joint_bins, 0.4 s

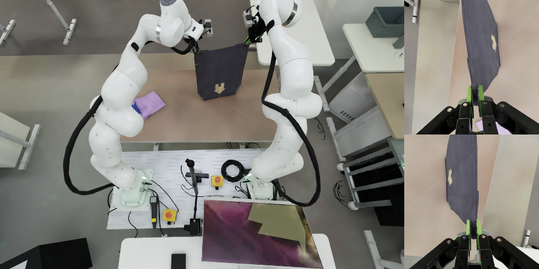R joints 10 17 -14 -65 26 88 -102, 658 -304 397, 13 38 -92, 95 21 22, 11. L joints -36 18 3 -64 -8 106 49, 594 -23 403, 26 -30 -92, -95 -22 -20, 11. Camera -240 -25 1150, 41 -1 -91, -3 -100 0

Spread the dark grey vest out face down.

126 134 130 142 132 136 126 0 127 132 130 140 141 134 131 0
